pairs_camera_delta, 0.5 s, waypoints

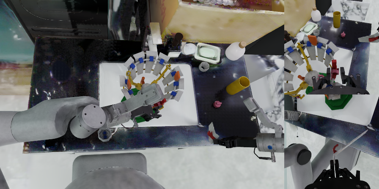R 266 167 761, -74 12 66, 66 -4 75, 1. L 45 30 695, 70 -15 70, 41 88 -22, 22. Camera 881, 15 -30 -94

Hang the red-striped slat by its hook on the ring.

R: position x=-94 y=-45 z=-59 rotation rx=-16.0 ry=-24.0 rz=+15.0 grip=-1 | L: position x=+0 y=+0 z=+0 grip=+1
